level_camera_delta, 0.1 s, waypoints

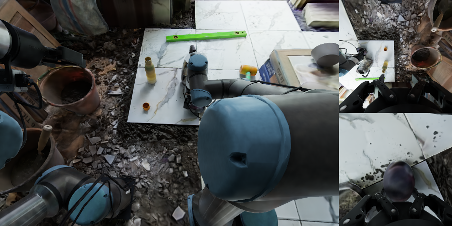R 100 731 410, 0 100 0, -47 0 -88, 83. L -299 313 309, 6 86 51, -100 3 6, 88. Camera 752, -2 90 43, 100 3 0

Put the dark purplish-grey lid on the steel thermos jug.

R500495502500502500460
